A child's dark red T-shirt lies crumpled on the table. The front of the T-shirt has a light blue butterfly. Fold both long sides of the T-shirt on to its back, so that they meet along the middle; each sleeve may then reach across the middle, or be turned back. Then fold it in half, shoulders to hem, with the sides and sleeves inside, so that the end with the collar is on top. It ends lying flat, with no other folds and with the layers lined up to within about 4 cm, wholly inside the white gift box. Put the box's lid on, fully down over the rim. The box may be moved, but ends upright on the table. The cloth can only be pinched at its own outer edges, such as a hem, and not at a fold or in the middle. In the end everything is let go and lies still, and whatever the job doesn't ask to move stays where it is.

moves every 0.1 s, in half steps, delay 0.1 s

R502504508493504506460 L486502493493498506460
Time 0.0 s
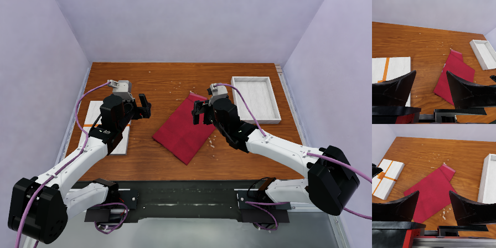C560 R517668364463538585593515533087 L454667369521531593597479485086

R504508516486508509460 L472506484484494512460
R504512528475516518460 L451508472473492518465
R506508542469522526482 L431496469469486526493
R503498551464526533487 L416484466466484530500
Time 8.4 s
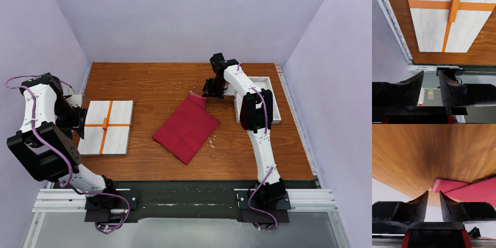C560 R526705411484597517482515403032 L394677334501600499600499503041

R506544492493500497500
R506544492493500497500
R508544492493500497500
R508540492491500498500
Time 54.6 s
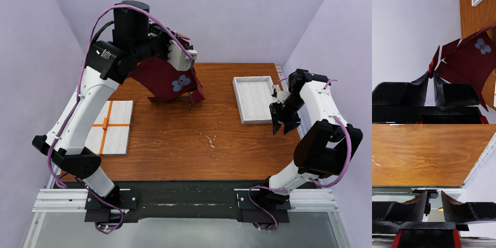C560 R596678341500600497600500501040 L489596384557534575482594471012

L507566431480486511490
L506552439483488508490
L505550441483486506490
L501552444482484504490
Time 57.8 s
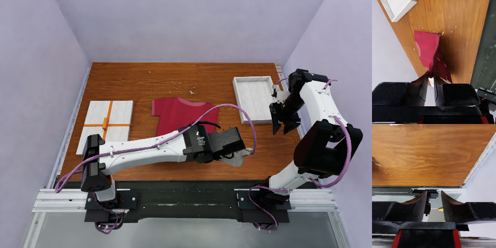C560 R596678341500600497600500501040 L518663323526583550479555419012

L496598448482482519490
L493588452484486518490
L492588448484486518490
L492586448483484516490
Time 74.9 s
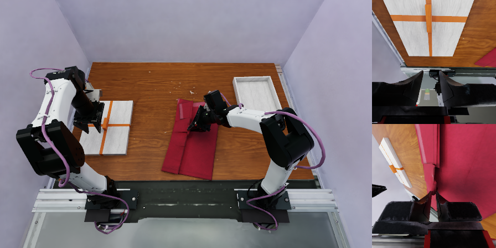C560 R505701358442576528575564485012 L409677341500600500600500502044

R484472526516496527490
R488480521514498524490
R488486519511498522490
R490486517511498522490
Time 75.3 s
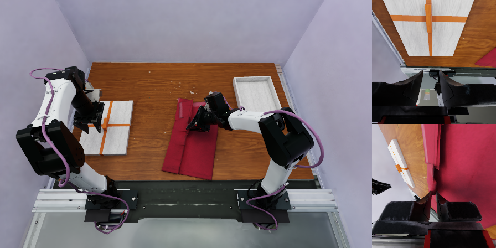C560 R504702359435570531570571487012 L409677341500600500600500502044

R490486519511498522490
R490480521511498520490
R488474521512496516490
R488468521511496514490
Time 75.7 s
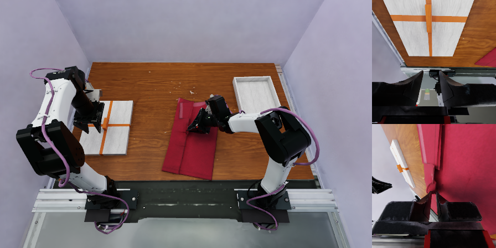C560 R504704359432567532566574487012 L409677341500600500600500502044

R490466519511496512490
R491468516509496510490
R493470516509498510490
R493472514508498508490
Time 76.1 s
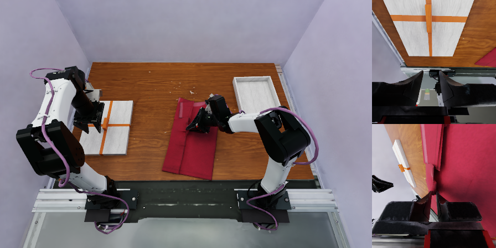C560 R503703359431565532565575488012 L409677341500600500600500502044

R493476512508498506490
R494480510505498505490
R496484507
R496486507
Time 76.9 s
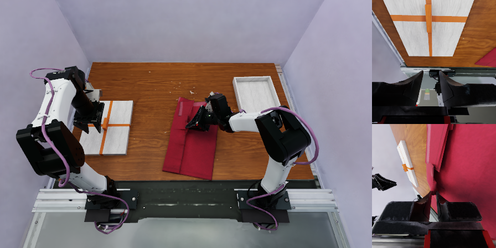C560 R503701361428562533562577490012 L409677341500600500600500502044

hold
hold
hold
hold
hold
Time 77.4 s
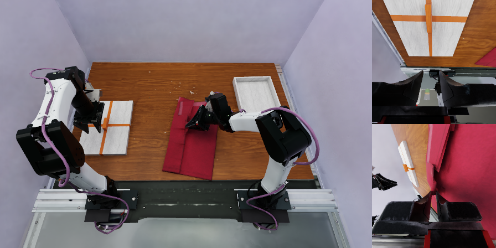C560 R502700361428561533562578491012 L409677341500600500600500502044

hold
hold
R501504498
R502504500500500498534 L500500500500500500492
R502504500500500498534 L500500500500500500492
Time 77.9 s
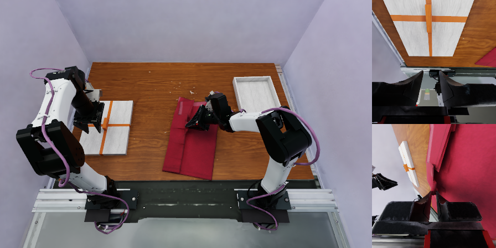C560 R502700361428561533562578491014 L409677341500600500600500502043

R502504500500500498530 L500500500500500500494
R501504498
R501504498
R501504498
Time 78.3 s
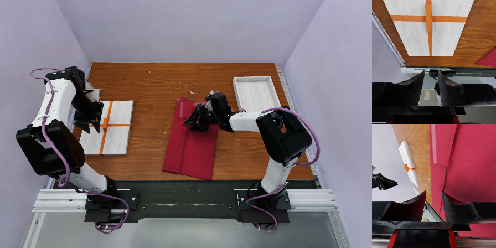C560 R502700361428561533562578491044 L409677341500600500600500502037

R501504498
R513478493
R526454488
R548436487503494495500 L527504502
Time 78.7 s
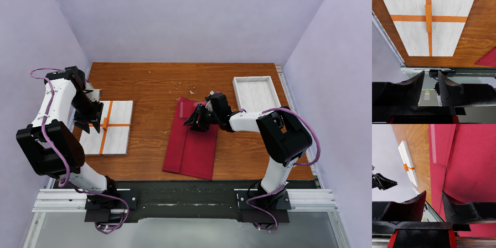C560 R503698360429562533563577491044 L409677341500600500600500502037

R565434489504486493500 L553506506503500497500
R558462487500484492500 L555506506
R552492484497476486500 L573510506503502495500
R546514477494470483500 L585510503505500495500
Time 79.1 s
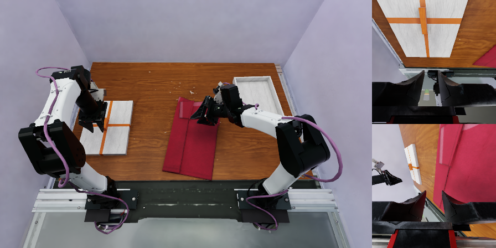C560 R511687363429561536564577498044 L413678342500600500600500501037

R550518478496466482500 L599512504506500492500
R541516482497472486500 L585508503506498492500
R543524482497470486500 L585504503510496491500
R545528479494468485500 L585504505510494491500
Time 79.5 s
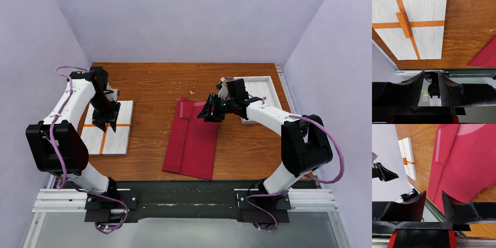C560 R518685363431566529570570509044 L426680344501600502600499498037

R552526484496464484500 L599506504510496491500
R542526484493472487500 L585504503508498490500
R543528480493470487500 L585506503508496490500
R542530476493468485500 L585508503508494490500
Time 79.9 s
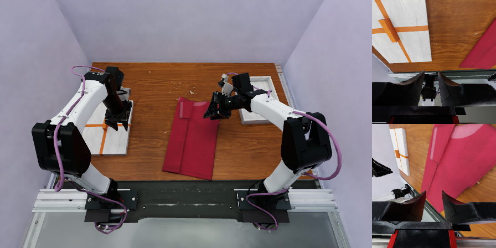C560 R525685364433570524574564521044 L438680346503600506600497496037

R551526482493464485500 L597510504508496490500
R542526484491472490500 L584510501506498490500
R543526480491472490500 L585514503504498491500
R544526476491470488500 L585516505502496491500
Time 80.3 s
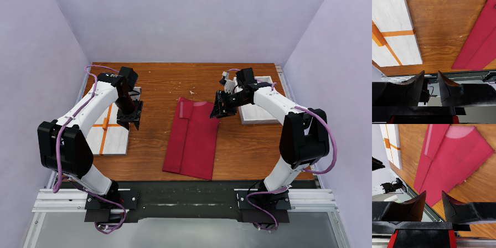C560 R532685365436575518576557532044 L449680347506599510600494495037

R548524479493466487500 L598520508504498491500
R542522484491472490500 L584516507504498493500
R545526481491472488500 L585508513506498490500
R548528479491472486500 L588504519508496490500
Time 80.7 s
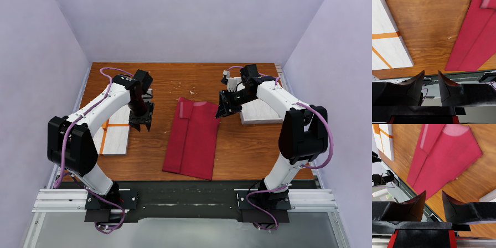C560 R538684365439578512574551544044 L460683346507599510600493494037

R556526483492470483500 L601506522510496490500
R547526483491476486500 L588506515508498492500
R549528482491476486500 L587506513508498492500
R553528480490474484500 L586506517508498492500
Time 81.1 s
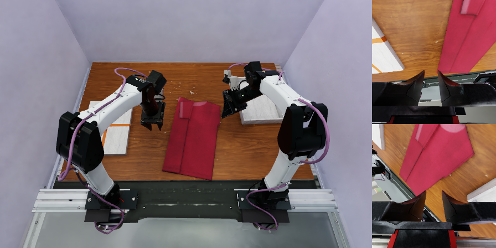C560 R544684366442581508571546554044 L471684348510599513599491493037

R560528482492470481500 L599506520508498490500
R550526484490476484500 L584506516508498492500
R551528482490476484500 L587508513508500492500
R553528480490474484500 L588506515508498492500
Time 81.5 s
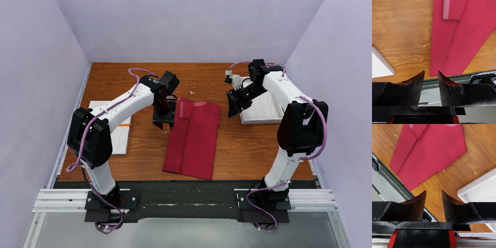C560 R551684367448585504567538564044 L484686350513598515599488492037

R560526482492470481500 L601506520510498491500
R549526482490476484500 L583506514509500494500
R551526482490476484500 L583506512509500494500
R553526482490474484500 L583506514509498494500
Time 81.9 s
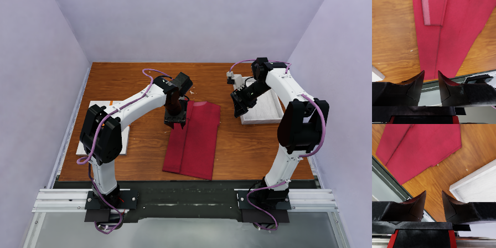C560 R558684368454589502561531573044 L495687352516597517598486490037

R560524484490472482500 L599506518511498493500
R550524484489478486500 L581508512509498494500
R551526482488476484500 L584508507509500494500
R553526480488474484500 L584506509509498494500
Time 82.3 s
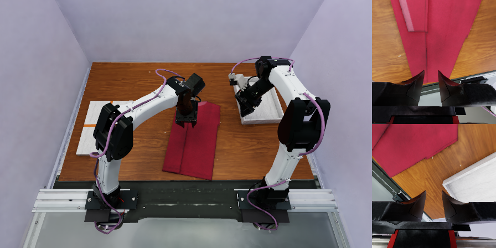C560 R565684369461592500554523581044 L507689353518596519598484489037

R560526482490472482500 L598504516511500493500
R549524482489478486500 L580506510509500496500
R551524482490476484500 L579510504507500496500
R553524482490474484500 L579508504507500496500
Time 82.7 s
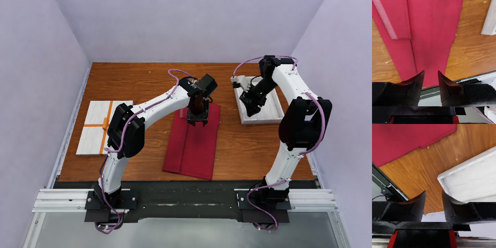C560 R572684369468595499545516588044 L519690356522595523597481487037

R562524484492470481500 L593506511509498496500
R577522486493464477500 L595522505506500499500
R588522490494460475500 L587540496502500501500
R594522491495454470500 L555558489497500507500
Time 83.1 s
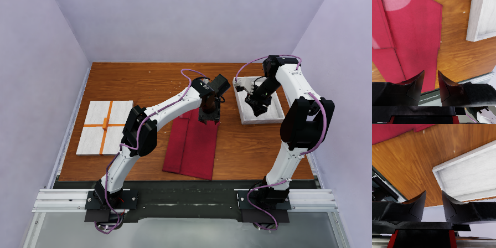C560 R580684370476597499534509594044 L532690360526593527596478485037

R598522490497452470500 L524568488494498512500
R598522490497450470500 L504564489495498513500
R596522490497450470500 L502552491496498511500
R569522488495462479500 L505530495499498506500
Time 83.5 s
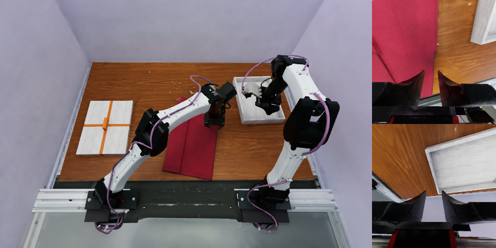C560 R595684372491600500511501599044 L536702359521595524597482485037

R555532487496468481500 L507520494
R542540488496474484500 L507516496
R531542485495480489500 L507514496
R523544484494488493500 L507518496
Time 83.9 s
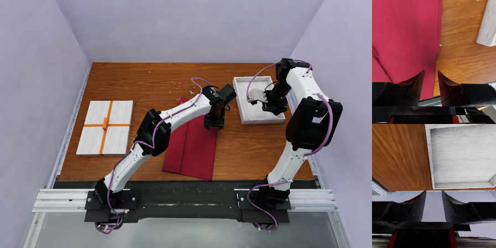C560 R602687373498600501498499600044 L536704359520595523598483486037

R515542486495496495500 L507520494
R509544484493498497500 L507524494
R506544480494500499500 L504522493
R506542480492502500500 L507520494
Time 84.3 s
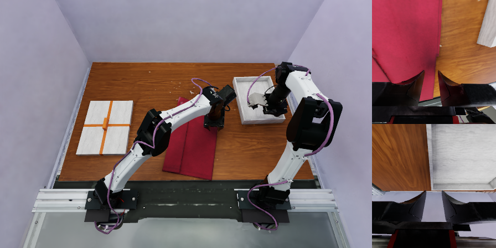C560 R603691374501600503493498600044 L536705359520595523598483486037

R503540479492502500500 L504520493
R503530479492504500500 L507522494
R505528476490504500500 L507528494
R504524474488504501500 L507526494
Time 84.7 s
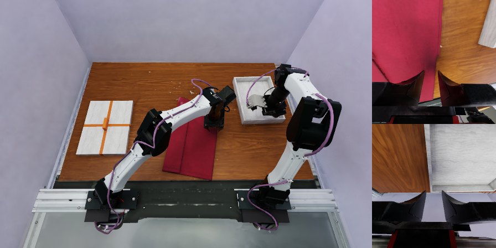C560 R604693374501600504493496600044 L536706359520595523598483486037

R502524475488504501500 L505524495
R502524475488504501500 L504520493
R502524475488502501500 L504518493
R501520479490502500500 L504514493
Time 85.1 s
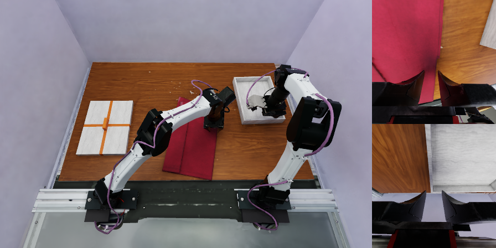C560 R604694373501600502493498600044 L536708359520595523598483486037

R501514485492502500500 L507512494
R500510490 L507508494
R498508492 L506506492
R499508494 L503506493
